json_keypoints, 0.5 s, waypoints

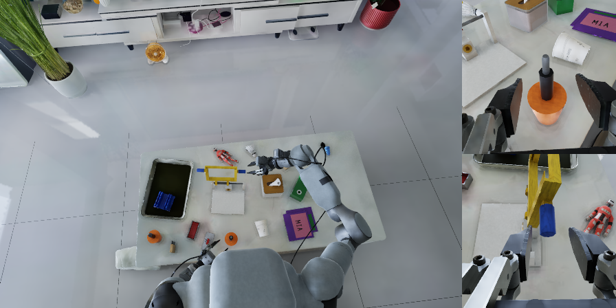R 532 -86 266, 12 69 -71, 99 -12 6, 38. L 185 69 180, 58 -64 -50, -74 -67 0, 50. Camera 69 29 1474, 42 -2 -91, -7 -100 -1
{"right": {"points": [517.3, -169.4, 350.9, 503.3, -82.6, 264.2, 560.6, -89.4, 267.4]}, "left": {"points": [115.5, 146.1, 240.8, 158.7, 45.5, 180.5, 210.5, 92.0, 180.4]}}

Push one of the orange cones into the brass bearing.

{"right": {"points": [517.0, -168.8, 350.7, 502.4, -82.0, 264.1, 560.1, -88.7, 267.2]}, "left": {"points": [152.8, 106.1, 210.4, 195.9, 5.5, 150.0, 248.0, 52.2, 149.8]}}
